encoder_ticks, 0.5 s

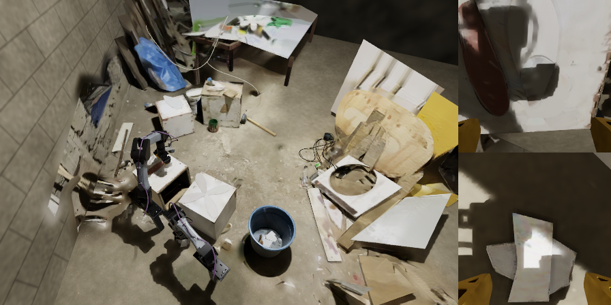R joints 84 171 75 17 8 36, 60 76 62, 16 17 -97, 74 -67 0, 64. L joints 30 116 84 -65 -4 33, 293 465 429, -13 0 -99, -5 -100 1, 78. Camera -231 -598 1770, 51 41 -76, 63 -77 0
3007,3996,2904,2238,2138,2452,64,2393,3364,3007,1305,2004,2424,78

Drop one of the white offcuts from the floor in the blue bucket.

3013,4092,3009,2225,2144,2469,65,2393,3364,3007,1305,2004,2424,79
